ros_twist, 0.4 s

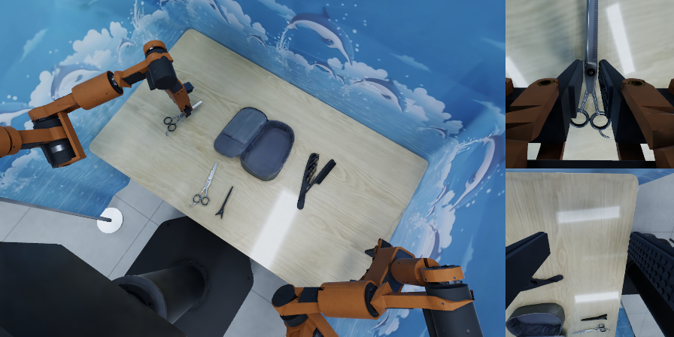R 366 -402 208, -4 0 -100, -100 0 4, 72. L 517 270 53, 1 0 -100, -30 -95 0, 16. Camera 260 -154 996, 22 13 -97, 54 -84 0

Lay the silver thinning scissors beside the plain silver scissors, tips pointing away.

right_twist: {linear: {x: 0.000, y: 0.000, z: 0.000}, angular: {x: 0.00, y: 0.00, z: 0.00}}
right_gripper: {position: 0.072}
left_twist: {linear: {x: -0.219, y: -0.130, z: 0.009}, angular: {x: -0.01, y: 0.02, z: 0.66}}
left_gripper: {position: 0.000}
